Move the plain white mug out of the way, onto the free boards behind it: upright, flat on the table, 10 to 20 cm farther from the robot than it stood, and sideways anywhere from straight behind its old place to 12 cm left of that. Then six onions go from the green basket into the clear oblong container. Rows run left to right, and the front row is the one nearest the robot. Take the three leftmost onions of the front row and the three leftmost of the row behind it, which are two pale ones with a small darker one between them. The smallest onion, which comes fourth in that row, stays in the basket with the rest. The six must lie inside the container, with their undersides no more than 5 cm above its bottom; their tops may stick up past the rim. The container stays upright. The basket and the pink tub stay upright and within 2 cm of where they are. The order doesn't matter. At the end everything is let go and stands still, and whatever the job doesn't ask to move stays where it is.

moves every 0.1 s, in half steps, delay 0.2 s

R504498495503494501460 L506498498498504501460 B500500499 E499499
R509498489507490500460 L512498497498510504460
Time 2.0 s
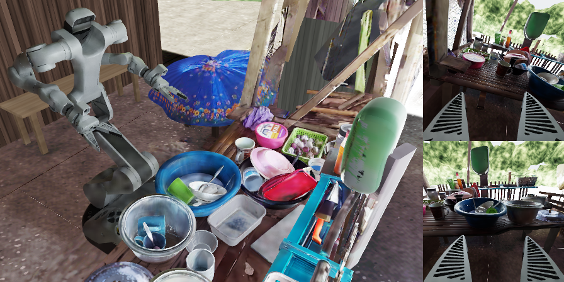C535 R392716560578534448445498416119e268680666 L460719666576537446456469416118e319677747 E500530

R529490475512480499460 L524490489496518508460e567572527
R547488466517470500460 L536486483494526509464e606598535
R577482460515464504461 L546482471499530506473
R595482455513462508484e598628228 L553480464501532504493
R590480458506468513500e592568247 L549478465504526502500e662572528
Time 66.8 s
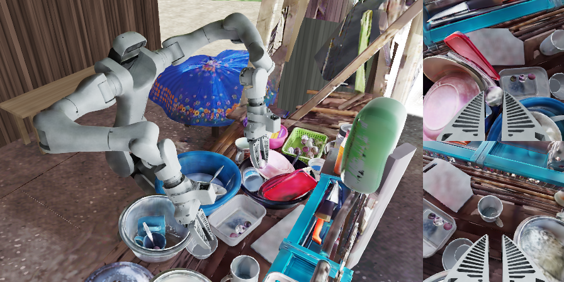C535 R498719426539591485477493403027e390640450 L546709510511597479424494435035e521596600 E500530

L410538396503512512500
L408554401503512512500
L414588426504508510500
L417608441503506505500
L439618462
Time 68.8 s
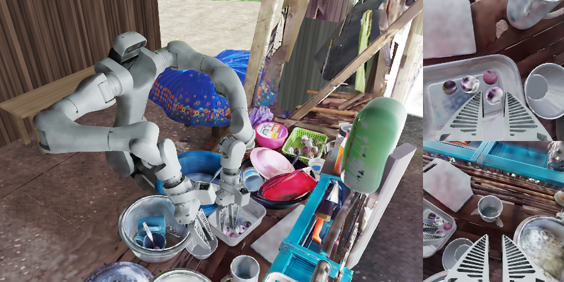C535 R498719426539591485477493403027e390640450 L515759477496598480418485444045e511635563 E500530

hold
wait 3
L500486500
L500470500
L502432499
L504402500
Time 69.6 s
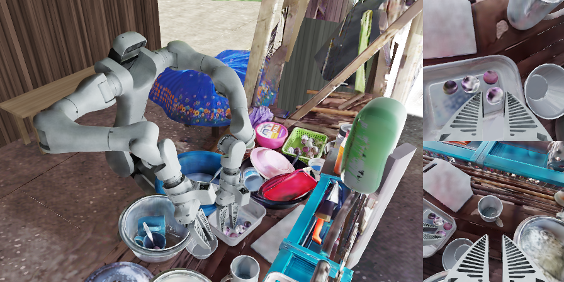C535 R498719426539591485477493403027e390640450 L515758477496598480419485444045e512634564 E500530

L511376503
L518364506
L541368521
L560378536500500496500
L577402560500496493495
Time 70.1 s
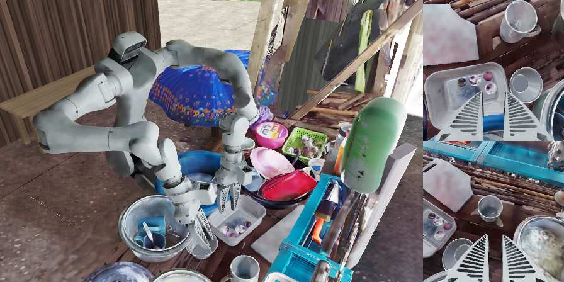C535 R498719426539591485477493403027e390640450 L516732478495598480419485444045e514621569 E500530

L585420577498492489495
L591446597497490488494
L593464605497488488494e532440612
L595478611499486487494e521448609
L590472604495486484500
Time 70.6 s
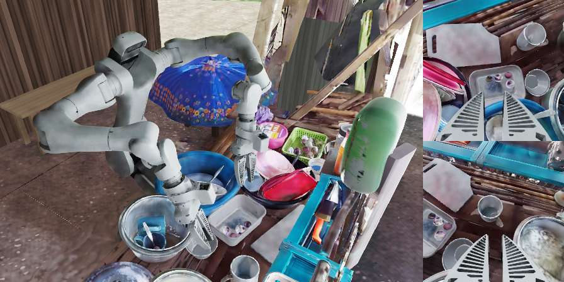C535 R498719426539591485477493403027e390640450 L534714495503598480421490440038e522607587 E500530

L587478606496486486500
L585484610496486486500
L586486612499486487500e497478601
L583488611500486488500e489480592
L582484607497488488500
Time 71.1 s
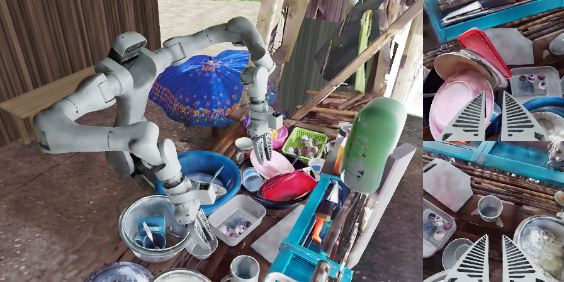C535 R498719426539591485477493403027e390640450 L556711523517596480427499431034e526600614 E500530

L577492610498488489500
L572504616501486494500e488502576
L570508617504486495500e485502563
L570502612504486495500
L567510616505486497500
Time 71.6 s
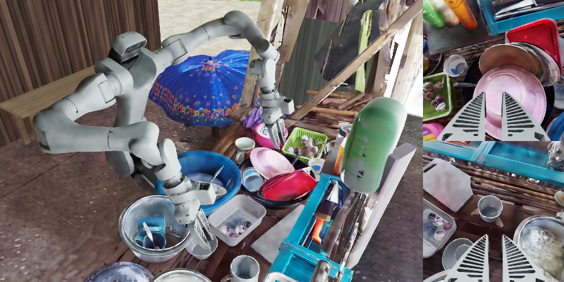C535 R498719426539591485477493403027e390640450 L575711552528595485436506424034e524600634 E500530

L564520618504486500500
L563526616506484501500
L561532617504484502500
L561538617504486502500
L558546620502486503500
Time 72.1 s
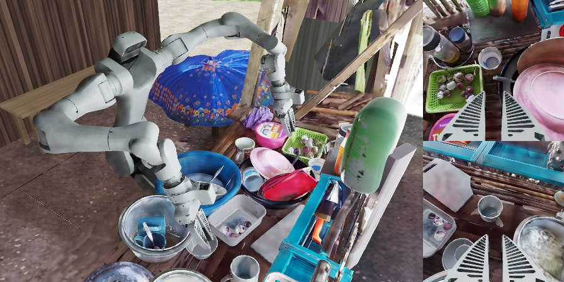C535 R498719426539591485477493403027e390640450 L593715580532594493446512417034e522604646 E500530

L556550616500486504500
L554556614499484506500
L553560613500484507500
L552564614498486508500
L552564611497486507500
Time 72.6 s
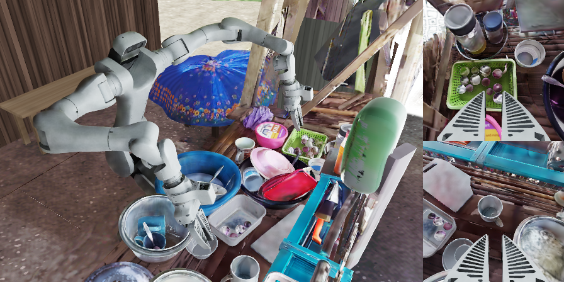C535 R498719426539591485477493403027e390640450 L609726608531595497456511411034e523612650 E500530

L539578589499488506500
L529590566500492504500
L512576535
L502554515
L498526501
